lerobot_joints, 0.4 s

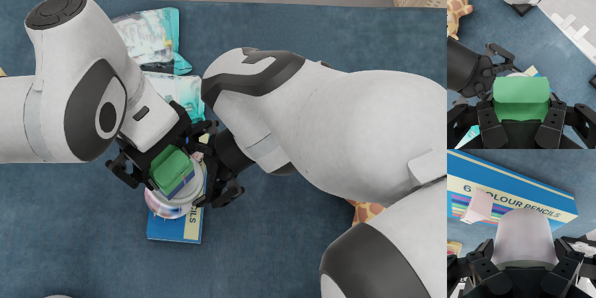R joints 21 -1 5 -159 73 133 -14, 265 12 113, -25 66 -71, -94 -35 0, 81. L joints -14 -31 -13 -159 -31 118 81, 252 40 232, -25 -28 -93, -73 68 0, 58. Camera 21 -49 1027, 31 0 -95, 1 -100 0
{"right_j1.pos": 20.6, "right_j2.pos": -1.3, "right_j3.pos": 5.3, "right_j4.pos": -159.1, "right_j5.pos": 73.4, "right_j6.pos": 132.9, "right_j7.pos": -13.6, "right_grip.pos": 95, "left_j1.pos": -14.0, "left_j2.pos": -30.9, "left_j3.pos": -13.2, "left_j4.pos": -158.9, "left_j5.pos": -31.4, "left_j6.pos": 117.6, "left_j7.pos": 80.8, "left_grip.pos": 68}

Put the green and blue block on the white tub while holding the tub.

{"right_j1.pos": 20.4, "right_j2.pos": -2.0, "right_j3.pos": 5.3, "right_j4.pos": -159.5, "right_j5.pos": 73.4, "right_j6.pos": 132.8, "right_j7.pos": -13.6, "right_grip.pos": 49, "left_j1.pos": -14.0, "left_j2.pos": -30.6, "left_j3.pos": -13.2, "left_j4.pos": -158.5, "left_j5.pos": -31.3, "left_j6.pos": 117.4, "left_j7.pos": 80.2, "left_grip.pos": 21}
